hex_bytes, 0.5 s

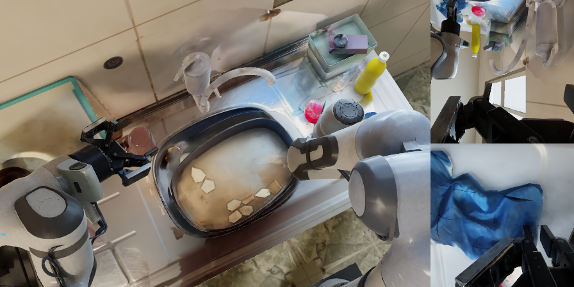R 296 1280 382, 0 100 2, -87 1 -49, 18. L -150 888 301, 63 47 61, -70 1 71, 85. Camera 1303, 0 95 30, 100 0 0

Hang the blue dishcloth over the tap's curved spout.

8077D66DA7F97FC7FAFFF8008008008008008000A3
